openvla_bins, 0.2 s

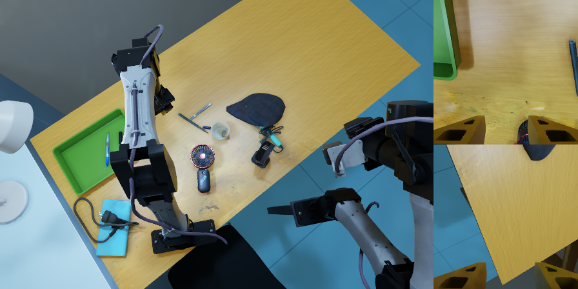R 329 -21 629, -5 -25 97, -43 -87 -25, 32. L -178 -89 774, -7 37 93, 79 -55 28, 27. Camera 868, -1 -26 -97

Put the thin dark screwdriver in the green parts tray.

128 128 128 128 128 128 85 136 114 139 133 135 105 78
